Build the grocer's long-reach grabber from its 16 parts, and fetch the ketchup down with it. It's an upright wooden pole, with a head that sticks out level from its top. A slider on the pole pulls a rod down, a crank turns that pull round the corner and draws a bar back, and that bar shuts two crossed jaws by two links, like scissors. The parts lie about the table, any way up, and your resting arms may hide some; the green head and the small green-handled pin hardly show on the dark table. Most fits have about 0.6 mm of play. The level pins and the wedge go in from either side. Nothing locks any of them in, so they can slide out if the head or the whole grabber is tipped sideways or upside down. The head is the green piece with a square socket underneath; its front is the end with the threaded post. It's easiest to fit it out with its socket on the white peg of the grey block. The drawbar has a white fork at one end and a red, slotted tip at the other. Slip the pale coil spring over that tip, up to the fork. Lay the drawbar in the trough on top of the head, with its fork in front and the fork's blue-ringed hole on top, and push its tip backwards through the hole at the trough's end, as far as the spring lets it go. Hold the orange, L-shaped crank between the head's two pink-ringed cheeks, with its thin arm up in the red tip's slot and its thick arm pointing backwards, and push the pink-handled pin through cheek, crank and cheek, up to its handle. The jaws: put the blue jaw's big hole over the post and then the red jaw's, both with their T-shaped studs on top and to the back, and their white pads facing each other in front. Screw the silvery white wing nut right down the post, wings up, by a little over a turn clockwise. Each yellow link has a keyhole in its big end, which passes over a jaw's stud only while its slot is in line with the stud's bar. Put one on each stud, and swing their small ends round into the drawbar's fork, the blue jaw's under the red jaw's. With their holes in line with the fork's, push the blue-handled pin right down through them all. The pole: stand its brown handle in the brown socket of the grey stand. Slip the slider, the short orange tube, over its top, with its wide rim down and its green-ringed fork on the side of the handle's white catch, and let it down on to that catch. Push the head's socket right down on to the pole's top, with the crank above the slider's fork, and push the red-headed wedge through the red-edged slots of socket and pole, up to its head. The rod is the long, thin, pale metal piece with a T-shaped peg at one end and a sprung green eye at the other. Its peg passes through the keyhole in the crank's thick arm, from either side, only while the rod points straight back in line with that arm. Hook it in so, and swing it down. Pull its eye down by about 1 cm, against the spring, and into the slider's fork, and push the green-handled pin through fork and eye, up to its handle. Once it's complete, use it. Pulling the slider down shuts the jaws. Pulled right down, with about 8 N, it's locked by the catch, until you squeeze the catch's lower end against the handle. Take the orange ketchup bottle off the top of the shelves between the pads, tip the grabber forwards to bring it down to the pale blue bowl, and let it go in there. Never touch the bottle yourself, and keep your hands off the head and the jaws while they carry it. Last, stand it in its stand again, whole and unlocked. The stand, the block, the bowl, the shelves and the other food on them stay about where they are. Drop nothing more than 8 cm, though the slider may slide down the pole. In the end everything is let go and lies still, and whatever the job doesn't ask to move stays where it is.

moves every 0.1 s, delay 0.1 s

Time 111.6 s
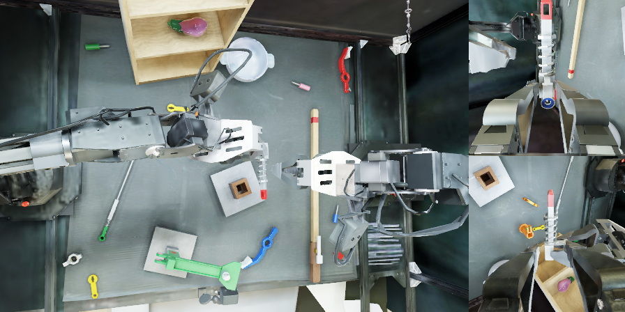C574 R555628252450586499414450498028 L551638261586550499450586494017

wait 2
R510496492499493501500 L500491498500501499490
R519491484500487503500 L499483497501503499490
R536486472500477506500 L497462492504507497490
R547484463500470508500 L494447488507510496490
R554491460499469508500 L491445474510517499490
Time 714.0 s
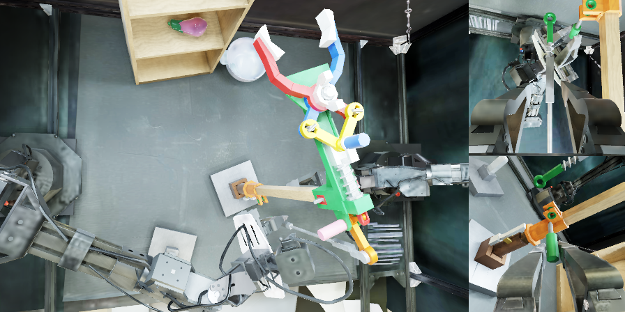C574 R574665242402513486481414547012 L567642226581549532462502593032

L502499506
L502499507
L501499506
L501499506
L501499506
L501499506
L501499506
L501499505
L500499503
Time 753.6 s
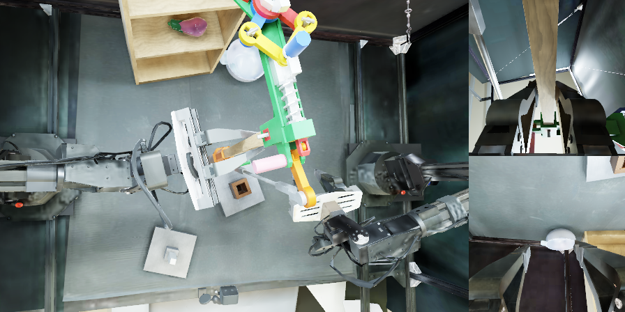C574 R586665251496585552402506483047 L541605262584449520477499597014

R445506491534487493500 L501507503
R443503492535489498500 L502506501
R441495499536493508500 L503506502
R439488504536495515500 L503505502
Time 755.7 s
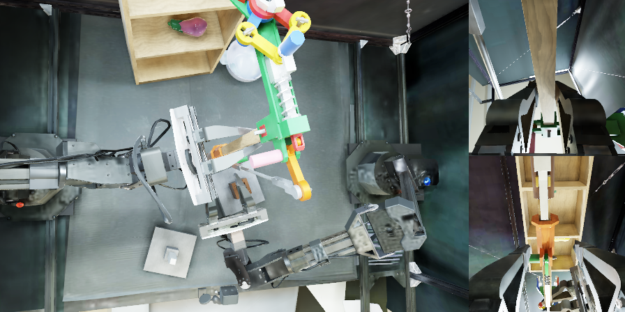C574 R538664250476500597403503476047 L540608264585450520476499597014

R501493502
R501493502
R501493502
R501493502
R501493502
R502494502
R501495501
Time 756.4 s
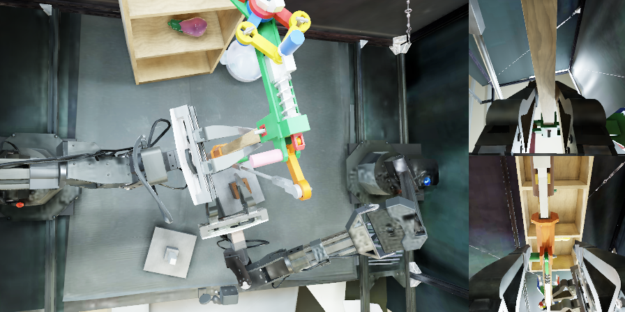C574 R538663250476501597403502476047 L541608264585450520476499597014

R501497501
R501498501
R501498501
R501498501
R501498501
R501498501
R501498501
R501498501
hold
R501498501
R501498501
R500498505 L499500504
R499498508 L498500507
R497500514 L497501514
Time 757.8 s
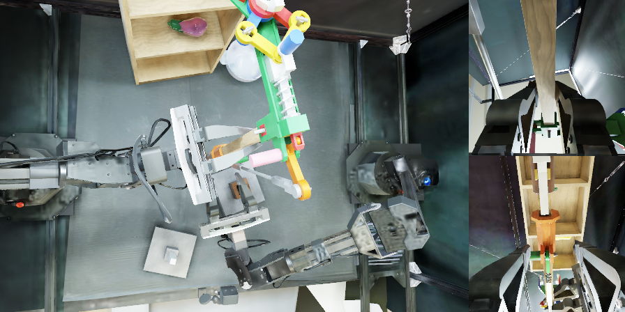C574 R538662251476500597403502476047 L540608264584450520477499597014

R496500519 L495501519501500501490
R495501522 L494502522
R495500522 L493501522501500502490
R495500521 L493500520
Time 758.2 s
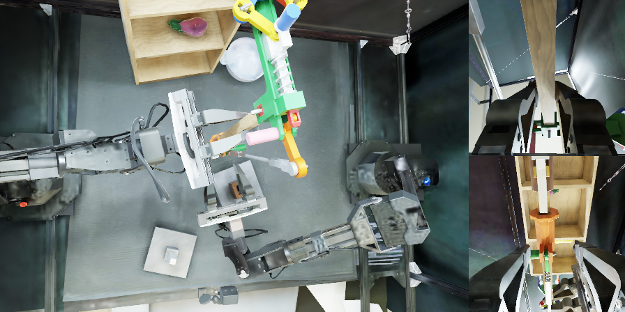C574 R537662257477500597403501477047 L540609271585451519477498597014

R494500521 L492500519502500502490
R494500521 L493500516
R495500521 L494500513
R496500517 L496499507
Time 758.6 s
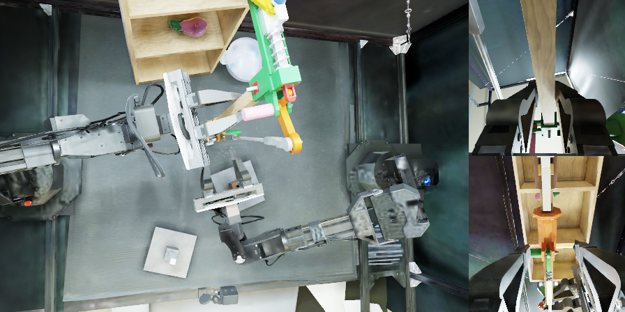C574 R535662264477500597403502477047 L538609277586452518477497597014

R496501513 L496498502
R497500506 L497498500
R499500502 L497498500
L497499500
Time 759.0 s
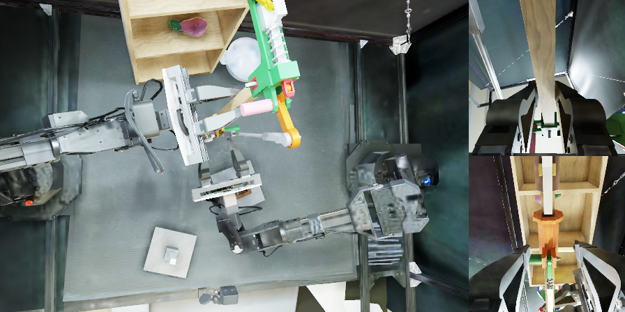C574 R534662269477500597403501477047 L538609278586452518477496597014

L497498501
L497498500
L497498501
L497498501
L497498501
L497498501
L497498501
L497498501
L497498501
L498499501
L498499501
L498499501
L498499501
L498499501
L498499501
L498499501
L498499501
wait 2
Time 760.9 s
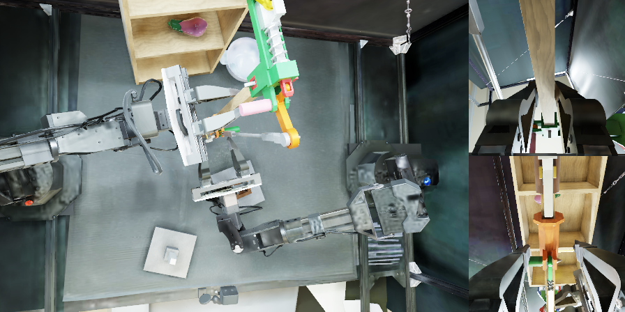C574 R534662269476501597403501476047 L537609278586452518477496597014

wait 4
R499500503
R498500506
R497500512
R497499518
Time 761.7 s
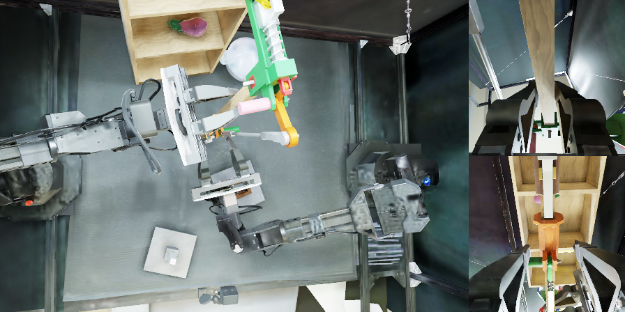C574 R533662270476501597403501476047 L537609279586452518477496597014

R497499522500500501500
R497499523
R497499518
R498499514
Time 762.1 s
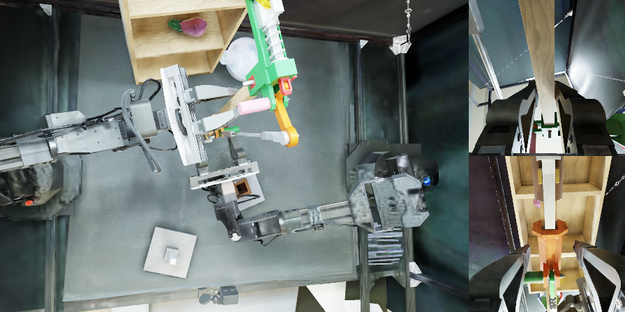C574 R532662276476501597403501476047 L537609279586452518477496597014

R499500508
R499499504
R500499502
R500500502
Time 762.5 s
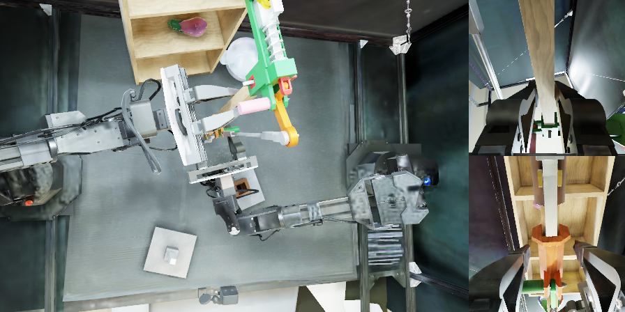C574 R532662279476501597403501476047 L537609279586452518477496597014

R500499502
R500499502
R500499502
R500499502
R500499502
R500499502
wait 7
R501501501499500500467
R500501501499499500467
R500501500500499500480
R500502500500500499489
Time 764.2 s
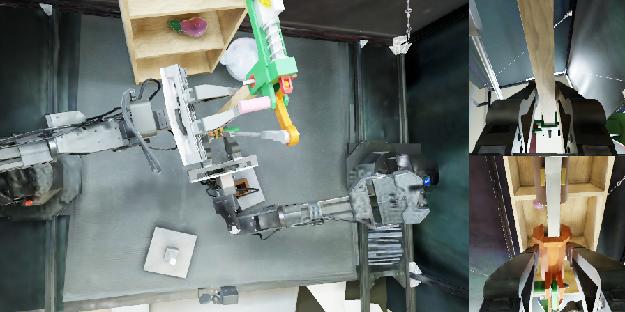C574 R532662279475501597403500475027 L537609279586452518477496597014

R500501500500500499489
R501501500500500500489
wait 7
R500503500
R500505500 L500499500
R500508500 L499498499500500499490
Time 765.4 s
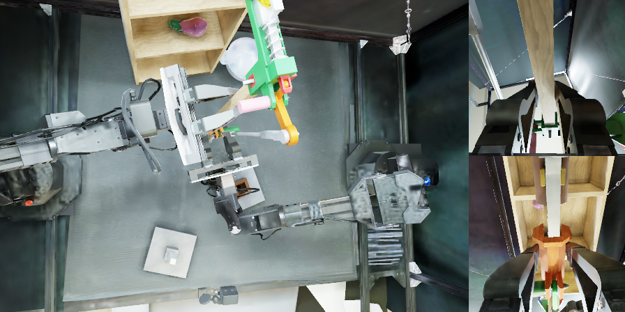C574 R532662279475501597403500475026 L537609279586452518477496597014

R500512500 L499497499
R499515500500500498490 L499496499
R499519499 L499495500501500498490
R499522500 L498494499501500497490
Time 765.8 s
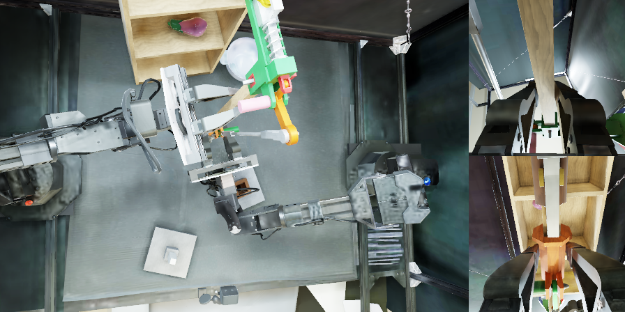C574 R532662279475500597403499475026 L537609279586452519477496597014

R500524500499500497490 L497492499501500497490
R500525500498500497490 L497490499502500496490
R500525499498500497490 L497488499502500496490
R500527499498500496490 L496486498502500495490
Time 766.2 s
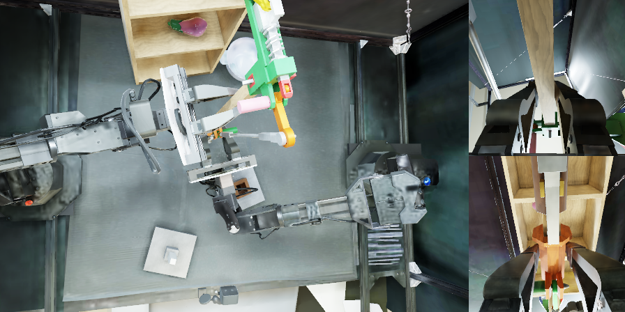C574 R532664279475500597403499475026 L537609279586452519477496597014

R500529499497500496490 L495484499501500494490
R500527499497500496490 L495483498502500494490
R500527499498500496490 L495482498502501494490
R500528499497500495490 L495481498502501493490
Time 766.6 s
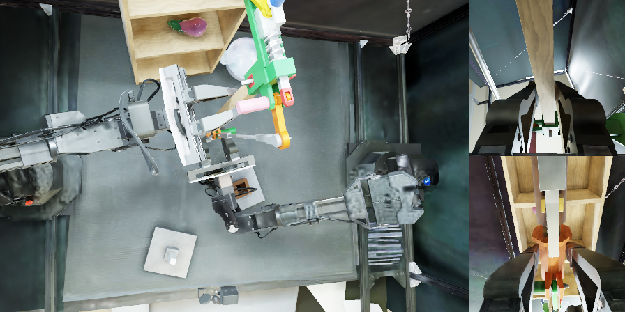C574 R531666279474501597403500474026 L536608278585451518477496597014

R500529499497500495490 L494479498502500493490
R500528500497500495490 L495479498502500493490
R500528499497500495490 L494478497502500493490
R500525499497500495490 L495478497502500493490
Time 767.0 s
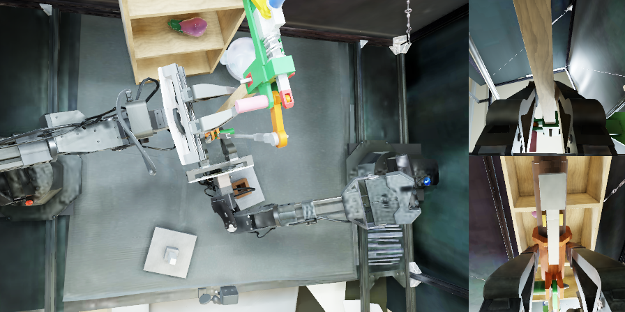C574 R531668279474501597403500474026 L536608279585450518477495597014

R501525499498500495490 L495479498502500493490
R500523499498500496490 L495480497501501494490
R501523499498500496490 L496480497501501494490
R501520499498500496490 L497484498501500495490
R502516500499501497490 L498488498501500496490
R502514500499501497490 L499492498500501498490
R502510500 L500495498500501499490
R502507500500501498490 L502499499500500501490
R502502500 L503502500500500502490
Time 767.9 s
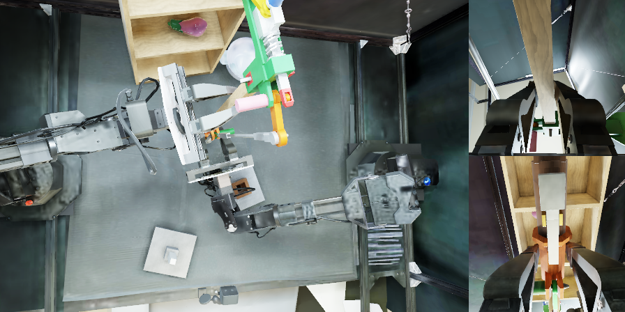C574 R531668279474502597403500474026 L536608279585450518476496597014

R502501500501501499490 L502502499
R502500500 L502502499499501501490
L502502499
L502501499
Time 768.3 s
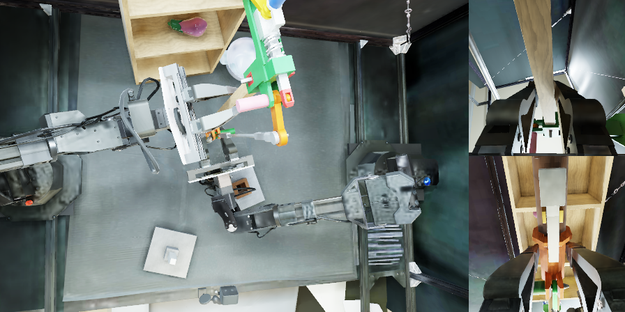C574 R532669279475501597403500475026 L536609279585451519476496597014

L501501499
hold
L502502499
L502501499
L502501499
L502501499
L502501499
L502501499
L502501499
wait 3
R499500500500500501528
R499500500500500500528
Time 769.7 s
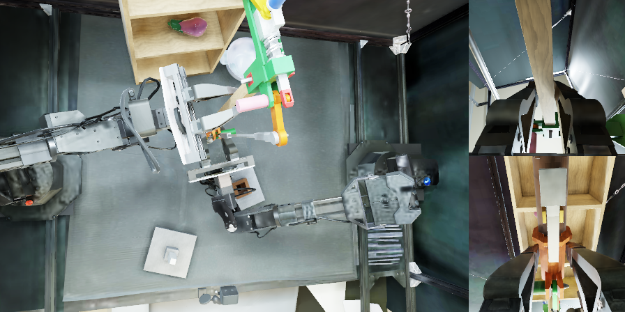C574 R532669279475501597403501475026 L537609279586452519477496597014

R500500500499500500519
hold
hold
hold
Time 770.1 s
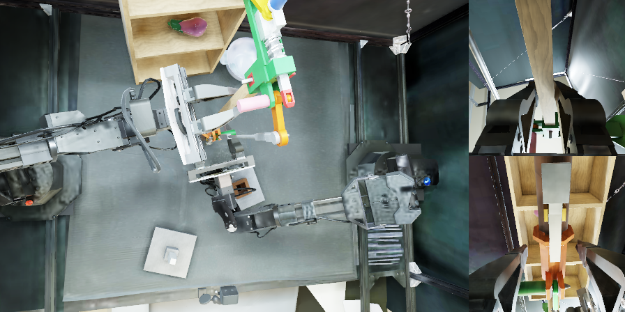C574 R532668279475501597403501475053 L537609279586452518477497597014

hold
R501501495
R502500490
R504498476
R506497465
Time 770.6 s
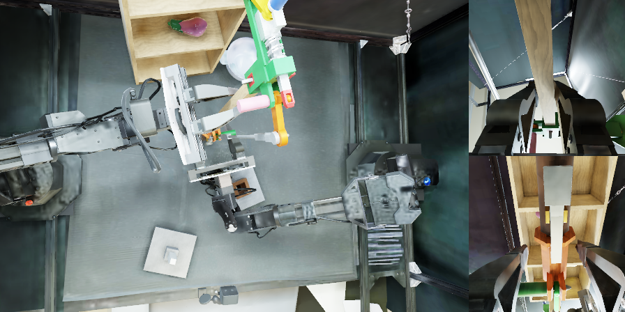C574 R533669279476502597403501476053 L537609279586452518477497597014

R504488459502497500508
R502480462504495500508 L499498501
R500463468507492500505 L499493500
R499450473510491500500 L500489500
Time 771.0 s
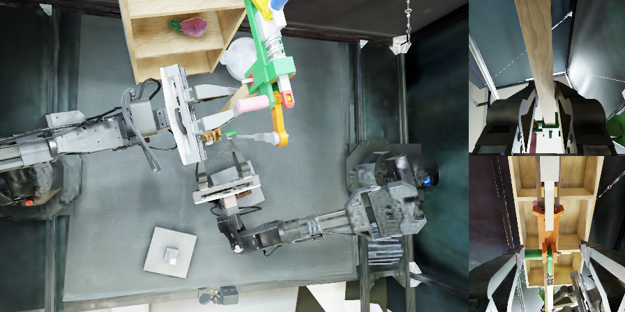C574 R534665267473499596404504473061 L537609279586452518477496597014

R501443467514488497500 L499483499
R503441459517485494500 L498479496
R508454443521481486500 L499481488
R512469432524479480500 L501485481
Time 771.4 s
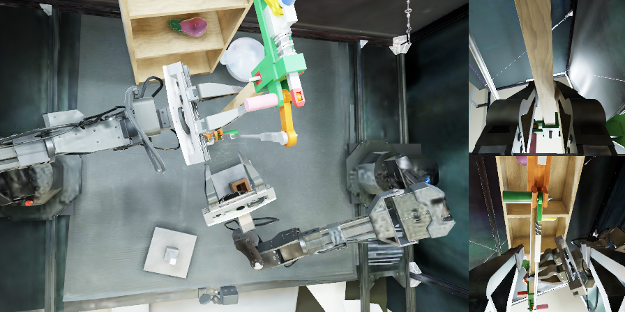C574 R535647256460484590409516462061 L538606278586453519477496597014

R518492427526478474500 L503490471
R523508426528477471500 L504493467
R529523431529478470500 L505494467
R534531436530479470500 L505493468
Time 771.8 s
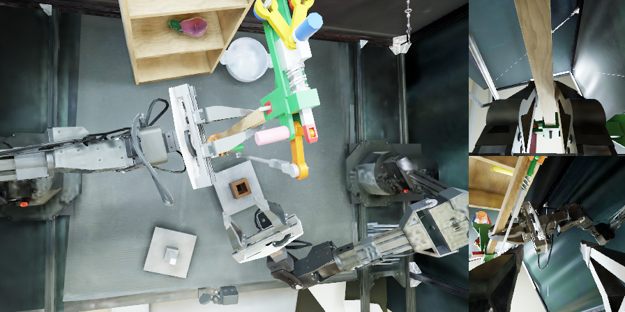C574 R542644232432476569432556453061 L540603268586453518477495597014

R539537442531479471500 L509487470497501499490
R543540447533479473500 L513481473495502500490
R549544454535479475500 L518471474492504499490
R553546460536479476500 L523467475490506499490
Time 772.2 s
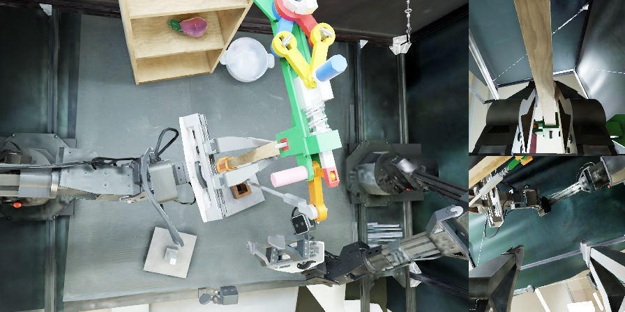C574 R555656213411481541467590470061 L544598257586452518479499598014

R556546468537479478500 L527471477486507498490
R558546474537478480500 L529476477483507498490
R550539484532482484500 L527489481481507498490
R541533491526485488500 L524496483481507498490
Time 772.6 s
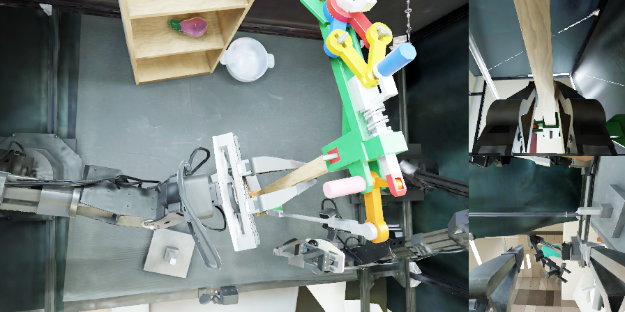C574 R574670203401493512494600507061 L554589250586453520486517598014

R524522496516492493500 L520506490480506498490
R512514499508496496500 L517510496480504497490
R505509500504499498500 L514516501480504497490
R504508500504499498500 L512520505480503498490
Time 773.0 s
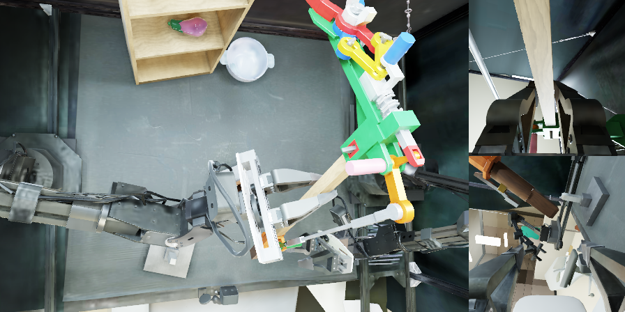C574 R581674201400498501499598522061 L561592247586456526494542591014

R503509501504499498500 L510524509480503498490
R503508501503499498500 L509528512480503498490
R503508501503500498500 L507533517481503499490
R503508501503500498500 L507540522481502500490
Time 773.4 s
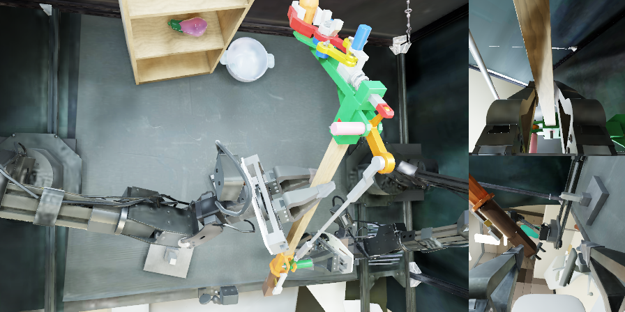C574 R582674201400499501499597523061 L565601249586461533500565576014

R503508501503500498500 L506545530482501501490
R503508501503500498500 L505547534483500501490
R503507500503500499500 L503547535484500502490
R503507501503500499500 L502547535485501502490
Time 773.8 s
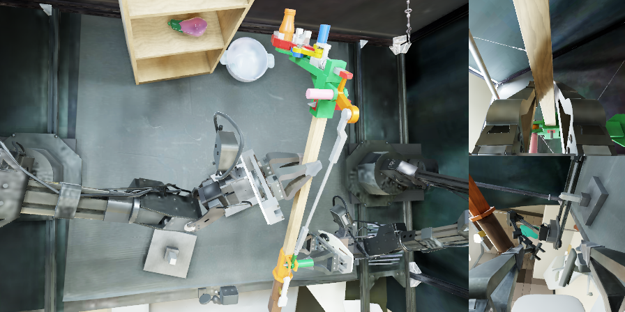C574 R582675201400499501499597523061 L568614256587469539503581559014

R503508501503500499500 L501546534487501501490
R503508500503499498500 L502548534488501502490
R503508500503499498500 L501547533490500502490
R503508500503500499500 L499546532490500502490
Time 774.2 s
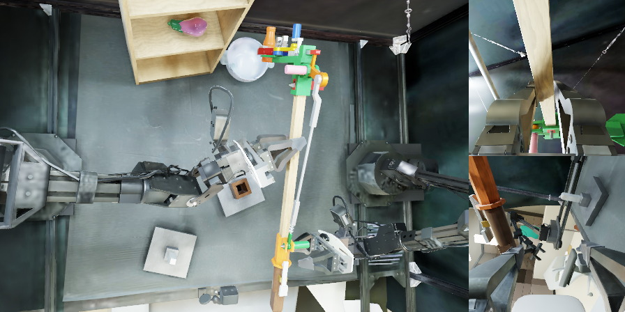C574 R582674201400499501499597523061 L569632269587478544503592538014

R503508501503500499500 L498538527493500501490
R503508501503500499500 L498531522495501502490
R503509500503500498500 L497517513
R503509500503500498500 L496508507
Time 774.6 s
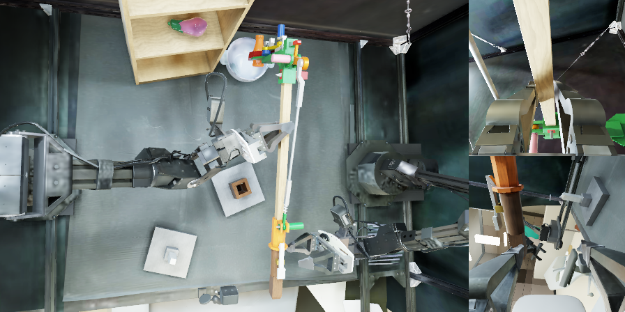C574 R582674201400499501499597522061 L570644277587483546503596528014

R503509500503500498500 L496503503
R503509500503499498500 L496503502
R503509500503499498500 L496502502
R503508500503499498500 L496502503
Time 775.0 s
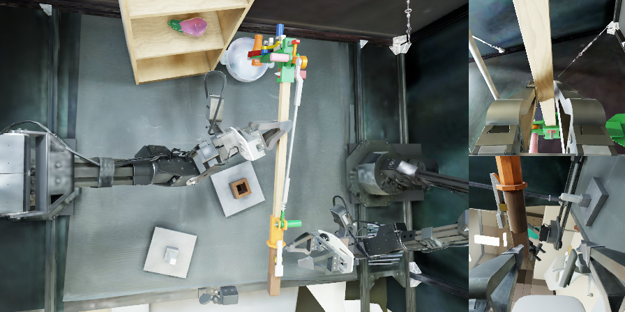C574 R582674201400499501499597522061 L570646278588484546503596528014

R503508500503500499500 L496501503
R503508500503500499500 L497501503
R503508501503500499500 L497500503
R503509500503500498500 L497500503
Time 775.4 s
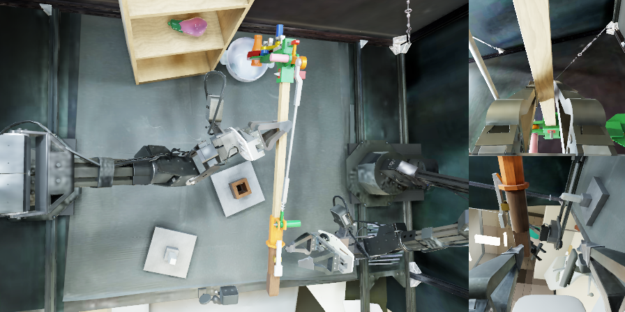C574 R582674201400499501499597522061 L570646277588484546502596528014

R503509500503500498500 L497500503
R503509500503499498500 L497499503
R503509500503499498500 L497500503
R503509500503499498500 L497499503
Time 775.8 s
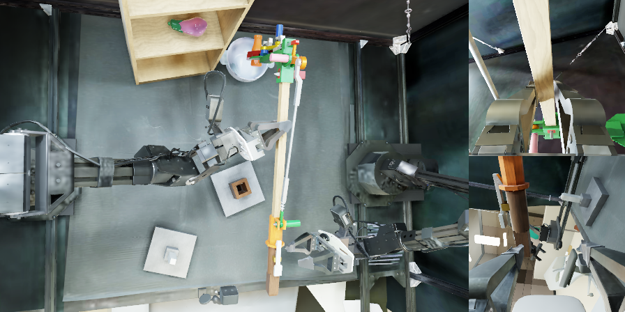C574 R582674201400499501499597522061 L570646278588485546502596528014

R503509500503500498500 L498498502
R503508500503500499500 L498497501
R503508501503500499500 L499496500
R504515503505499497500 L499496500
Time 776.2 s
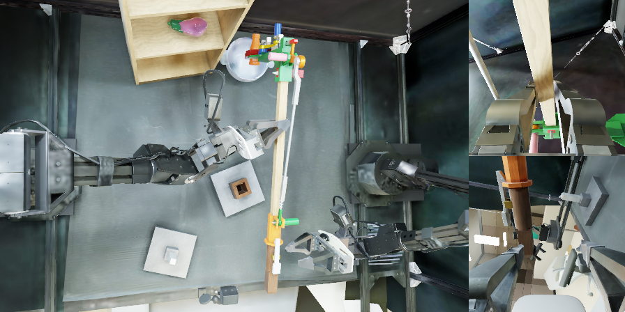C574 R582674201400499501499597522061 L569647278588485546501596529014

R506522506507500495500 L499496500
R506521505507500496500 L499496499
R505516503505500497500 L499496499
R504512502504499498500 L499496500
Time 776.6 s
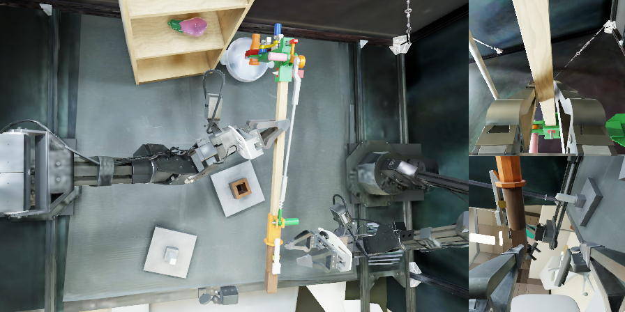C574 R582677202400501501501597525061 L569647278588485546501596529014

R504510502504499498500 L499496500
R502504499501500499500 L499496500
R500497496499500501500 L499496500
R500498497 L499496500
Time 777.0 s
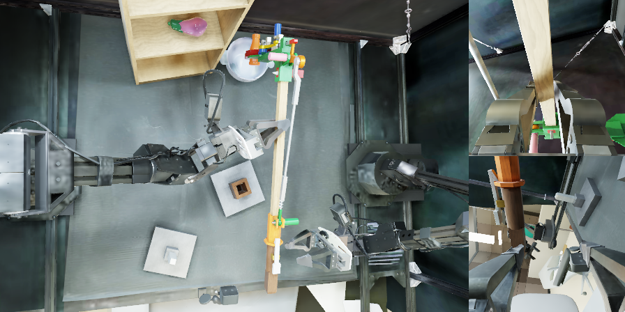C574 R582677202400501501501597525061 L569647278588485546501596529014

R500501497 L499496500
R501504498 L499497500
R502504498 L499497499
R502504499 L499498500
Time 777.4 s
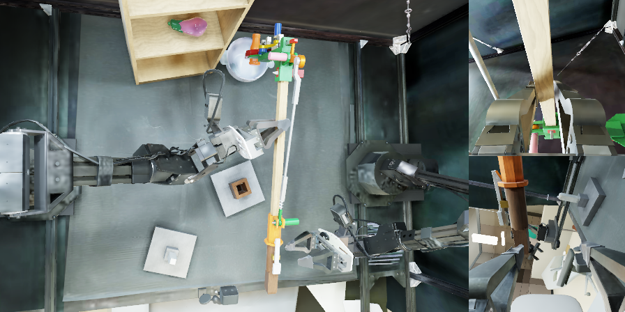C574 R582675202400500501500597524061 L569647278588485546502596529014

R501505499
R502505499
R502505499
R502505499
R502505499
R502505498
R502505499
R501505499
R502506499
R501505499
R501505499
R501506499
R501505499
R502505498
R501506499
R501506499 L500504500
R501505499 L500507500
R501505499 L500514500
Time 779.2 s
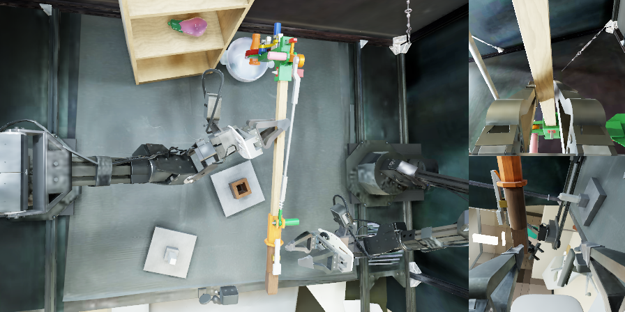C574 R582675202400499501500597524061 L569646278587484546502596528014

R502506499 L501521500501500502490
R501506499 L502528500502500503490
R501505499 L503531500502501504490
R501505499 L503531500501501504490
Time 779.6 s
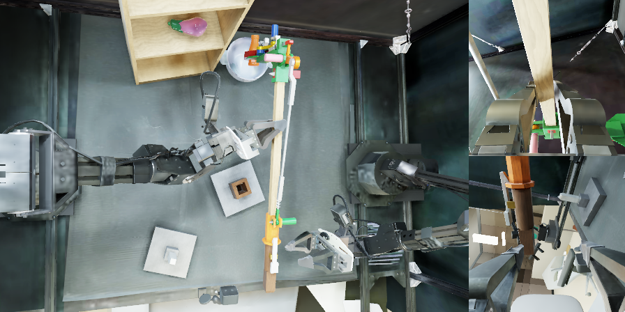C574 R582675202400499501500597524061 L568649278587483546503596529014

R501505499 L502532502501500504490
R501506499 L501527501501500503490
R501506499 L501524501501500503490
R501505499 L501518501501500503490
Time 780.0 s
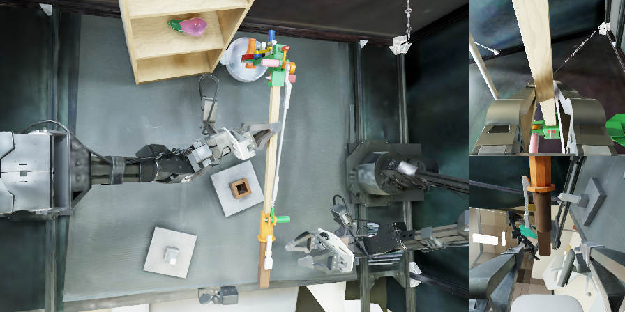C574 R582675202400499501500597524061 L569656278588484545502595530014

R501505499 L501515501501500503490
R501506499 L501513501
R501506499 L501512500
R501506499 L501512501
R501506499 L501512501
R501505499 L501512501
R501505499 L501512501
R501505499 L501512501
R501505499 L501511501
R501504499 L501512501
R501504499 L501512501
R501504499 L501512501
R501504499 L501511501
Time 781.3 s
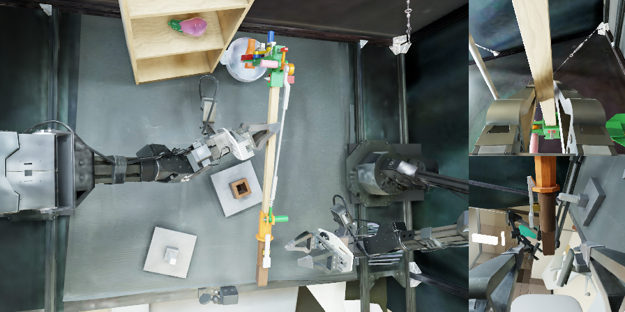C574 R582675202400500501500597524061 L569657278588484545501595530014

R501504499 L501509501
R501504499 L501505501
R501503499 L500503500
hold
